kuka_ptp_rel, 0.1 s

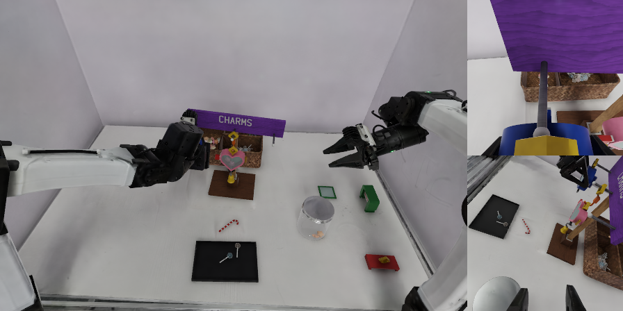R joints 0 99 90 -78 -60 -111, 320 -254 257, 2 87 -50, 92 18 35, 30. L joints -48 101 72 -4 -36 -21, 403 100 209, 89 -10 -44, -12 -99 -1, 68. Camera -163 -11 691, 75 0 -67, 2 -100 2

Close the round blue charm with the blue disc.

R: GRIP(29.5)
L: PTP_REL {A1 -0.13, A2 -1.11, A3 -0.71, A4 -0.91, A5 0.93, A6 0.11}
L: GRIP(55.0)
